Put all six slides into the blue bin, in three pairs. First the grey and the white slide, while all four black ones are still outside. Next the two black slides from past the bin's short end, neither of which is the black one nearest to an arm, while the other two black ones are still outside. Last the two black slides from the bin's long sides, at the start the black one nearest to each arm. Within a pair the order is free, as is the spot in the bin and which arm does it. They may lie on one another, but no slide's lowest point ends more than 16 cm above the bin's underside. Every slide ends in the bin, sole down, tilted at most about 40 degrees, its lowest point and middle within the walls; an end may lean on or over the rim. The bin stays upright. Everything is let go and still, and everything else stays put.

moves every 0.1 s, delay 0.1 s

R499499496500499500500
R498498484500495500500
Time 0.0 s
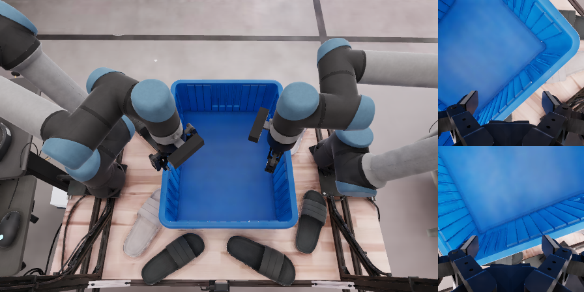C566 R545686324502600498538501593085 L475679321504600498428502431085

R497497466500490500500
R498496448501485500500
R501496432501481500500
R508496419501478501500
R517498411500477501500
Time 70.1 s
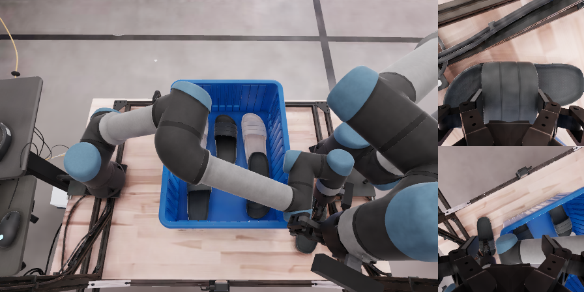C566 R551643261489599501411490545085 L594750295501595468459471414066

L500449502499497501490
L500435504498492500490
L499434506498489500490
L496435510497484499490
L493436513496483498490
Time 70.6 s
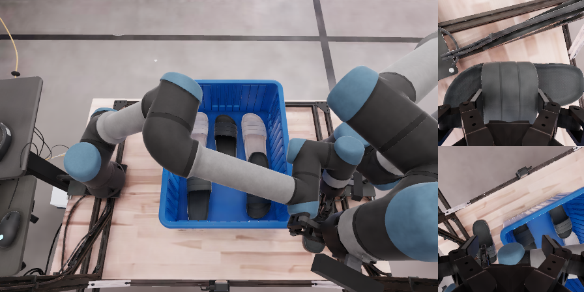C566 R551643261489599501411490545085 L593729296503594466468469410066

L488439516496481495490
L484442517496481493490
L479447519497481491490
L476449521498483489490
L472454523499485486490
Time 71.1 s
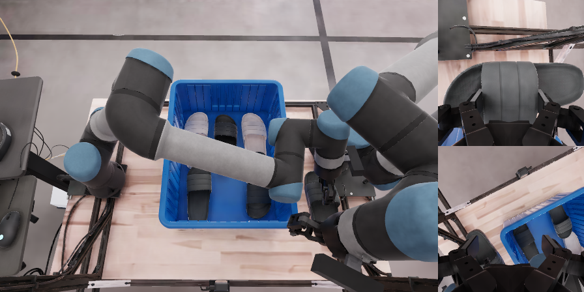C566 R551643261489599501411490545085 L586705302521591464492465407066

L469456524500486484490
L479471516500492489490
L491485507500497495490
L500496501
L500497501
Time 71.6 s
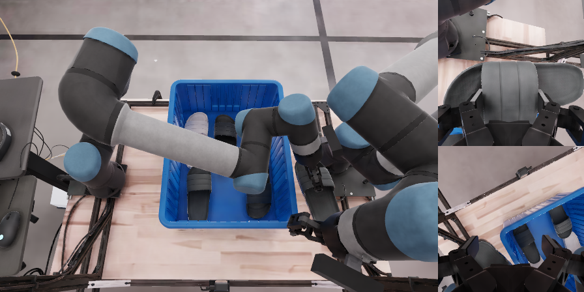C566 R551643261489599501411490545085 L577693308540586468500465406066

L500497502
L500496502
L500497501
L500497501
L500498501
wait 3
L493499503501500500490
L474500512503500501490
L447502523505501502490
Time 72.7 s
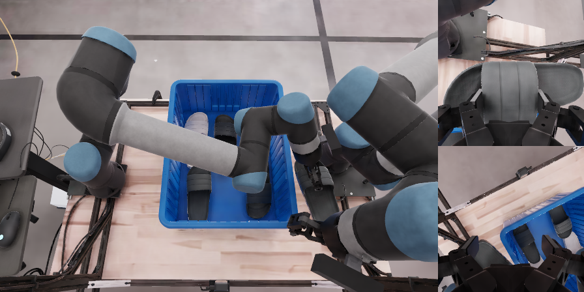C566 R551643261489599501411490545085 L576692309540586469500466406066

L423506533506502504490
L407511539507503504490
L402518540508503505490
L406522536507503504490
L422522529506502504490
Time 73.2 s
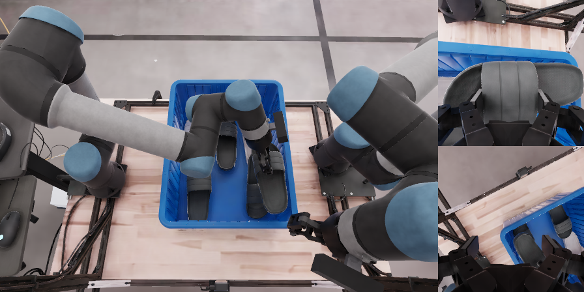C566 R551643261489599501411490545085 L539696324534591476498476403066

L448516519504501502490
L477508510
L494504503
L499503501
L499503500
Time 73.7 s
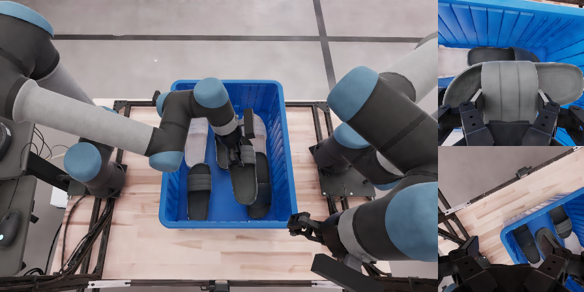C566 R551643261489599501411490545085 L522701331532593480497480402066

L499502500
L500502500
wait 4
L497527494500501504490
L487582481502504511490
L470627472504506517490
L465614476505506515490
L478559489503503508490
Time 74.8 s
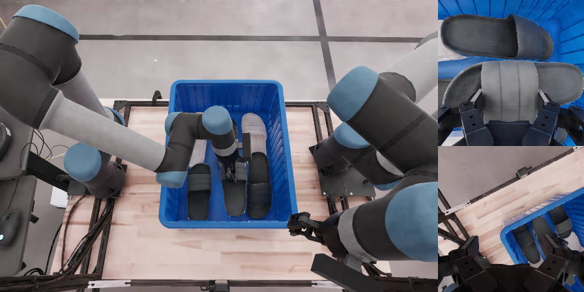C566 R551643261489599501411490545085 L515731324517597482495483402066

L494515497
hold
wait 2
L500506499
L501512499499499500490
L500512499
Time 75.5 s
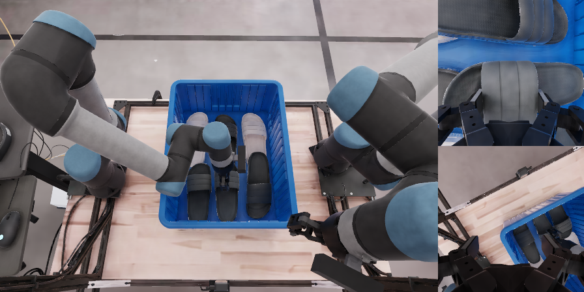C566 R551643261489599501411490545085 L512742323513598483494484401066

L500506500
hold
L500501500500500500519
L500501500500500500519
L500501500500500500519
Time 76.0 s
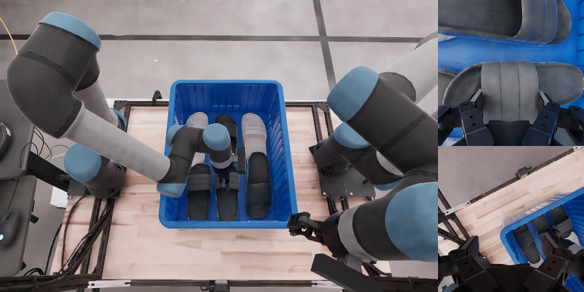C566 R551643261489599501411490545085 L512744322513598483495483402070

L499500501500500500511
L499500501
L500500500
hold
hold
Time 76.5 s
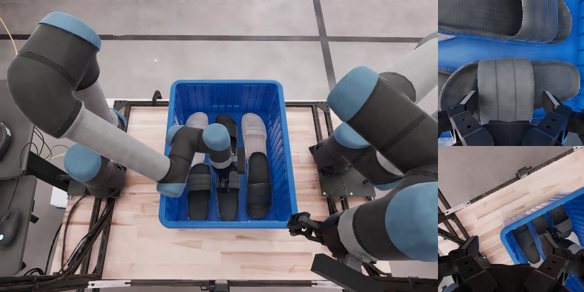C566 R551643261489599501411490545085 L512744322513598483495483402085

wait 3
L499485501
L499470502
L499450502
L500442501499499500500
L500436501
L500437501
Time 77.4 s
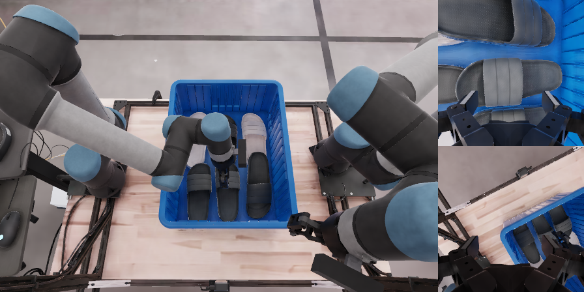C566 R551643261489599501411490545085 L511727323513598483495483402085

L500436501501502501500
L499436501502504501500
L499436501502507501500
L499437501502510500500
L500459500501507500500
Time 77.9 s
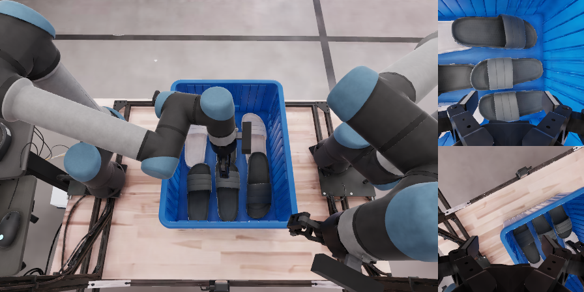C566 R551643261489599501411490545085 L511698323510598484490485402085

L500482500501503500500
hold
hold
hold
hold
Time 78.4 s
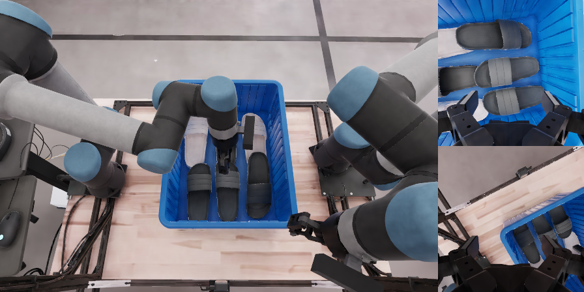C566 R551643261489599501411490545085 L511691323509598484486486402085

hold
hold
hold
hold
hold
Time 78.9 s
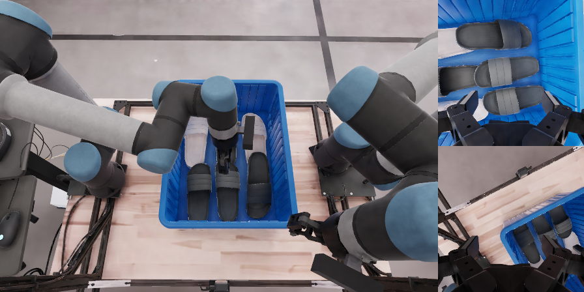C566 R551643261489599501411490545085 L511691323509598484486486402085

hold
hold
hold
hold
hold
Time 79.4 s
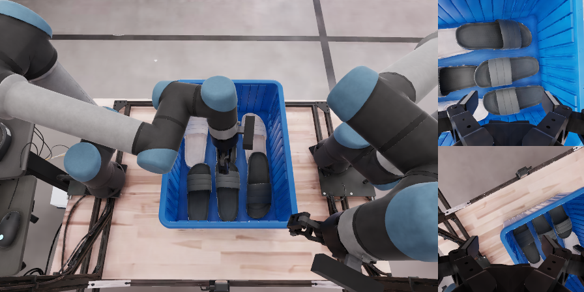C566 R551643261489599501411490545085 L511691323509598484486486402085

done
